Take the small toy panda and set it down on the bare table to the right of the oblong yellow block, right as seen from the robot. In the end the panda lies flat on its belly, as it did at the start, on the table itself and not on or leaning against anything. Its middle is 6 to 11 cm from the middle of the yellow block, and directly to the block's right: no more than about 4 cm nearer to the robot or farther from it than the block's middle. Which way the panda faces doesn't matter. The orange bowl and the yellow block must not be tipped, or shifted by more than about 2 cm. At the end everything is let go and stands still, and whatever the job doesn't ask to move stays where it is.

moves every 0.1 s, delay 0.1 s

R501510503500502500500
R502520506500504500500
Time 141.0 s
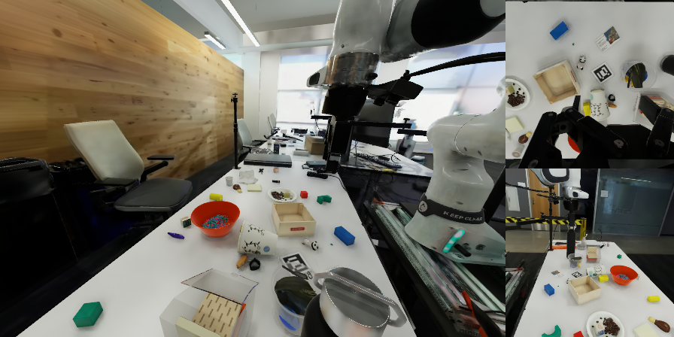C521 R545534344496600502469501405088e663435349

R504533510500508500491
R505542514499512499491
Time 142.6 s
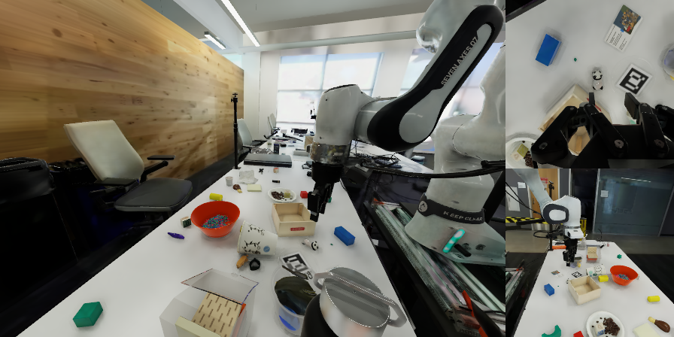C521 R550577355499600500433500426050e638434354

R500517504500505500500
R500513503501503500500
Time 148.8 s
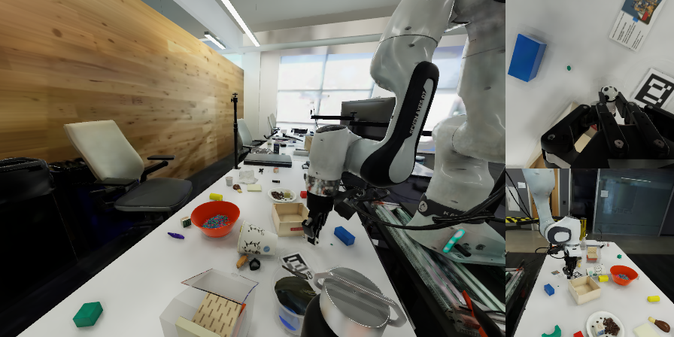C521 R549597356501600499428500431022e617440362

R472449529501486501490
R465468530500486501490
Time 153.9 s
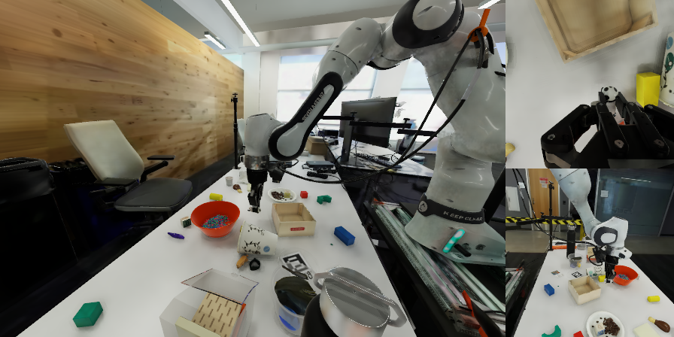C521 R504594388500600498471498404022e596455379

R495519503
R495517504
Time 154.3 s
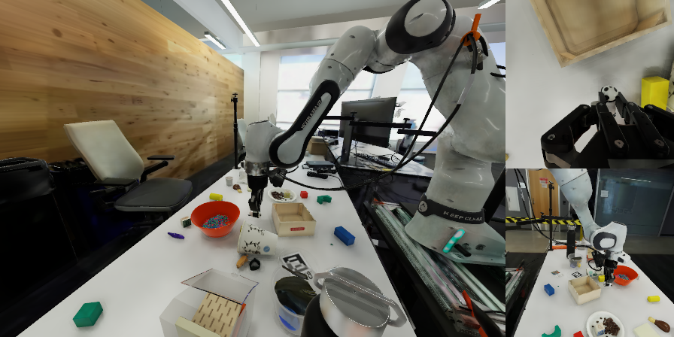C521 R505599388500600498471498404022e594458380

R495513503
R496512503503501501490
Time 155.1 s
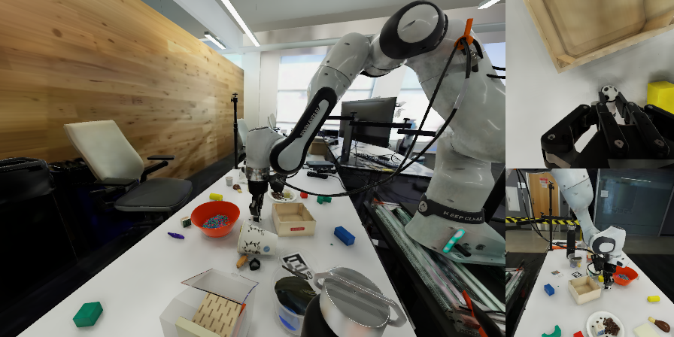C521 R506604388501600498472498404022e592460380

R497505503503502501490
R497505503503502501490
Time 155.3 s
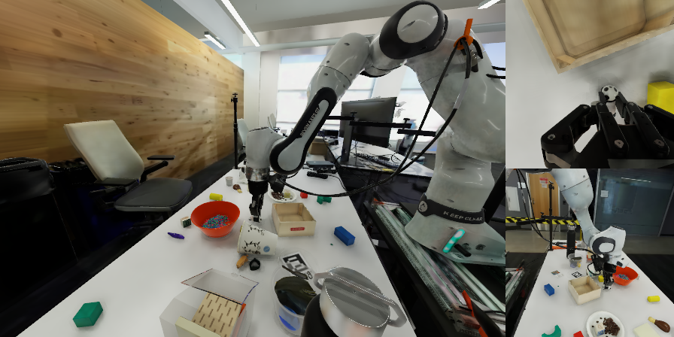C521 R506604388501600498471498404022e592460380

R497504502
R498503501
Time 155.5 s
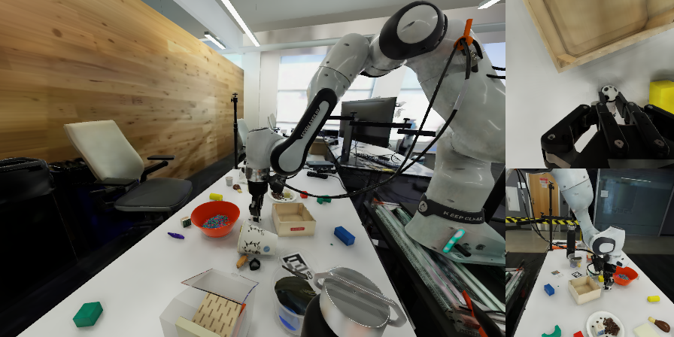C521 R505605388500600499471499404022e592461380

R499502501
hold
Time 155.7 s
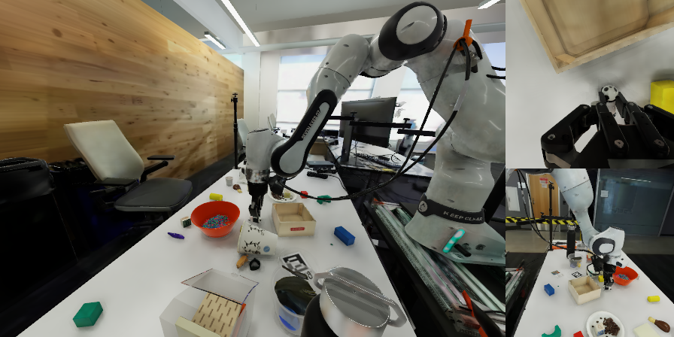C521 R505605388500600500470500405022e591461380

hold
hold
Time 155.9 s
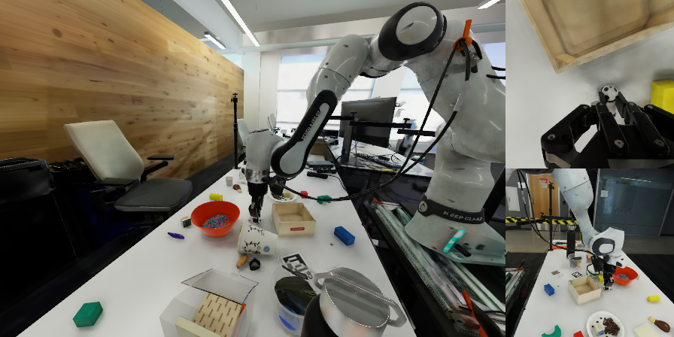C521 R505606389500600500470500405022e591461380

hold
R500499500500499500529
R500500499500499500529
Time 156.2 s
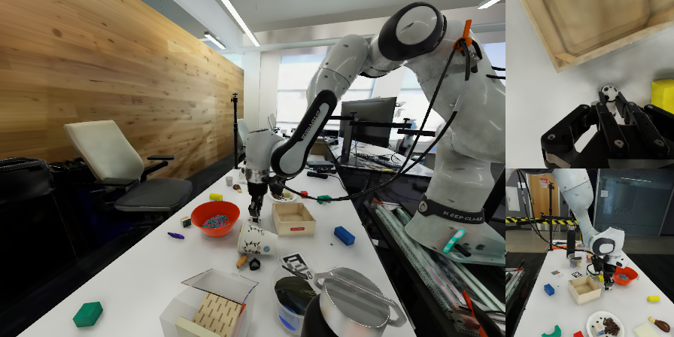C521 R505605389500600501470500405022e591461380

R500500499500499500528
R500500499499500500519
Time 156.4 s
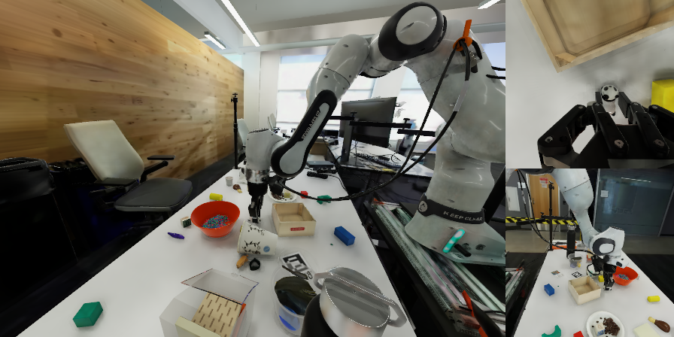C521 R505605389500600501470501405036e591461380

R500500500499500500510
hold
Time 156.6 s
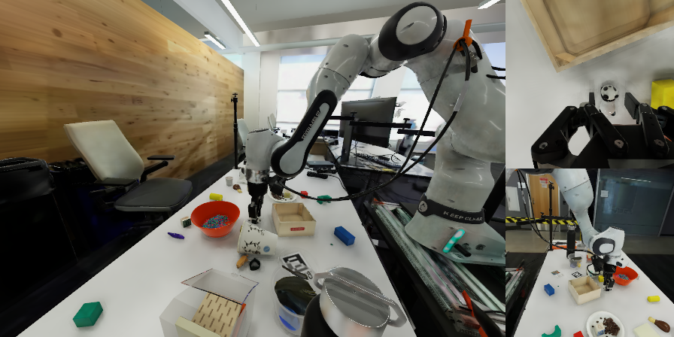C521 R505605389500600501470501405050e591461380

hold
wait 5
R501490499
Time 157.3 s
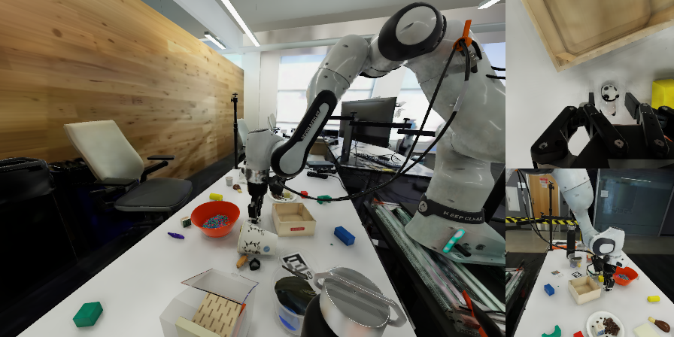C521 R505605389500600501470500405051e591461380

R502480498
R503460498
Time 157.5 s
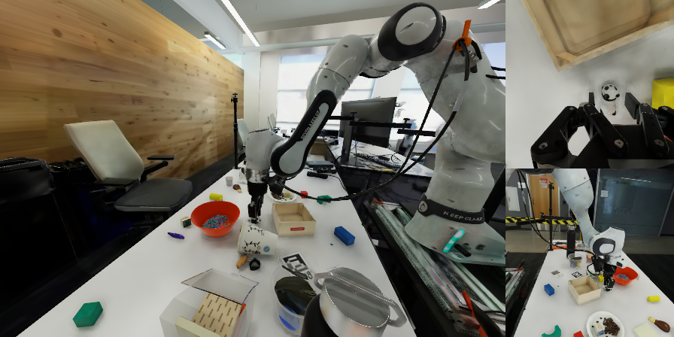C521 R504605389499600500469500405051e591461380

R505441498
R507425499501498499524
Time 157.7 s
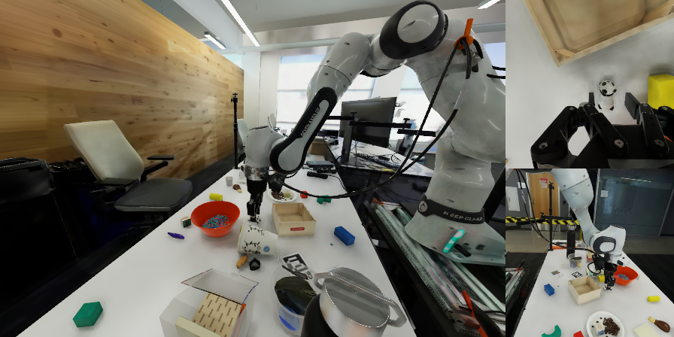C521 R503601389498600499469499405051e593459380

R509417499501498499524
R512428498501499498535
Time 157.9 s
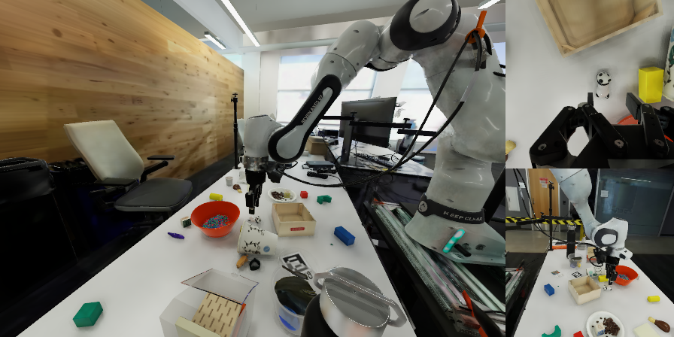C521 R502591389498600499469499405058e597455378

R514443498501499498525
R515466498501499498516
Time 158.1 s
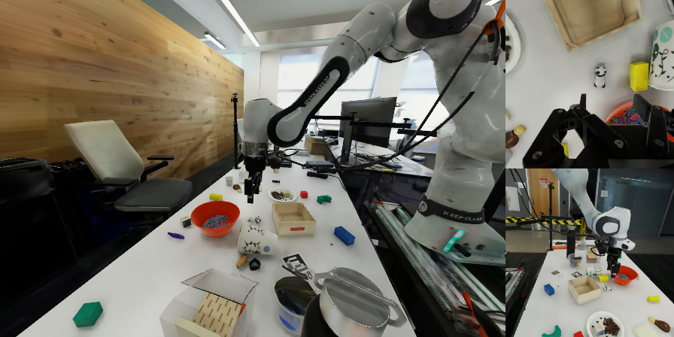C521 R502580389498600500469499405077e601450376

R514484498500499498507
R514495498
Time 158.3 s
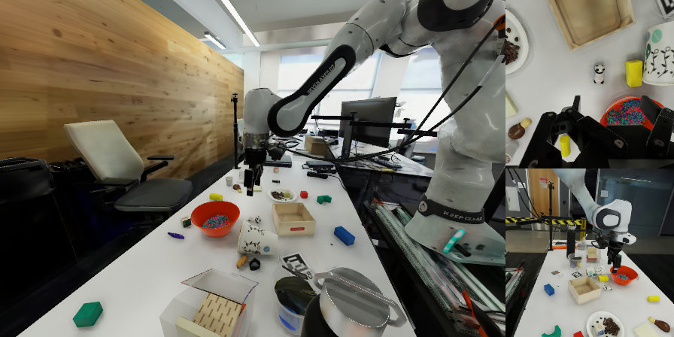C521 R502575389498600500469500405088e604448375

R513499498
R512498499
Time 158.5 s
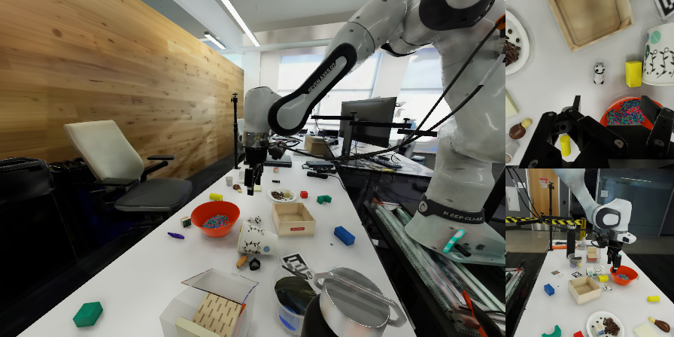C521 R502575389498600500469500405088e604448374

R511497498
R509496499
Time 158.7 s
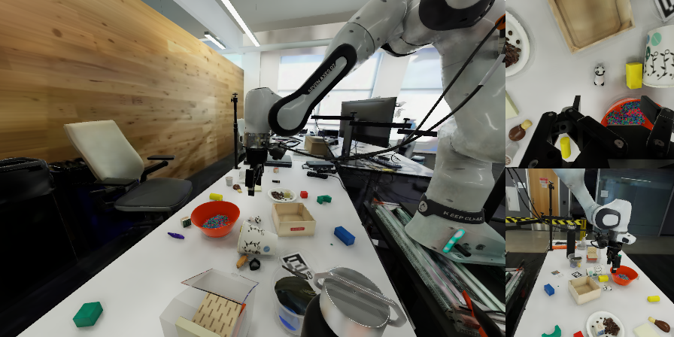C521 R503575389499600500469500405088e605448375

R507495499
R505496499
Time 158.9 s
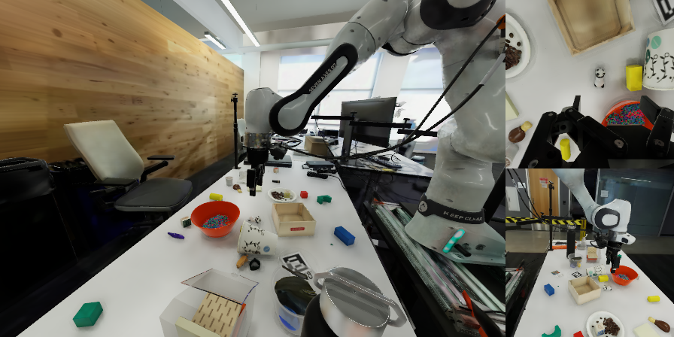C521 R504575389500600500470500405088e605447374

R503497500
hold
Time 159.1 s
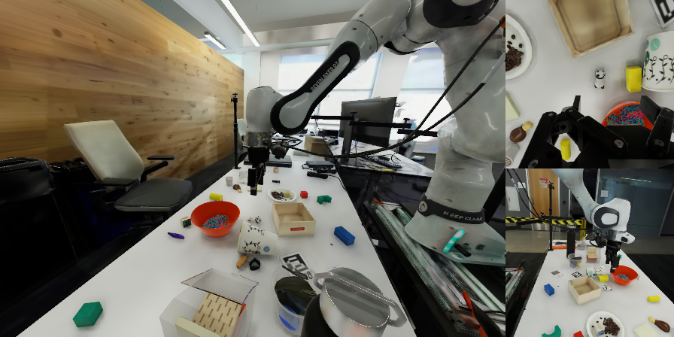C521 R505574388500600500470500405088e606447374

hold
R499501500
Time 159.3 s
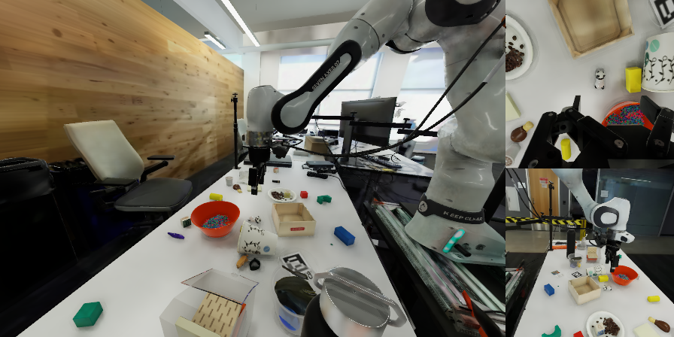C521 R506574388500600500470500405088e606446374

R498502500
R498501500
R498501500
R498501500
R498501500
R498501500
R498501500
R498501500
R498501500
R498501500
R498501500
R498501500
R498501500
R498501500
R498501500
R498501500
hold
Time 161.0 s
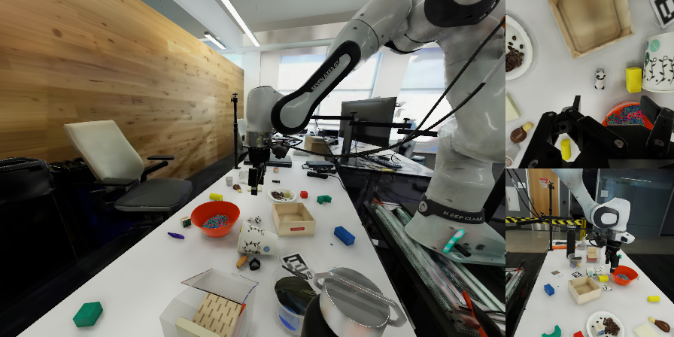C521 R506574389500600500470500405088e606447374

done
